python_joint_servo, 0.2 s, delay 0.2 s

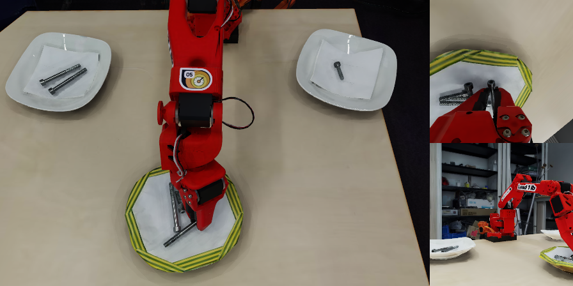R joints 3 51 -40 55 39, 343 -7 24, 41 -2 -91, 76 57 33, 5. Camera 460 10 457, -47 0 -88, 0 100 0
arm.servo_j([0.044, 0.893, -0.703, 0.960, 0.675])
arm.gripper.move(0.005)

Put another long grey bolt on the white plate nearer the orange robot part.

arm.servo_j([0.081, 0.630, -0.588, 1.109, 0.676])
arm.gripper.move(0.000)
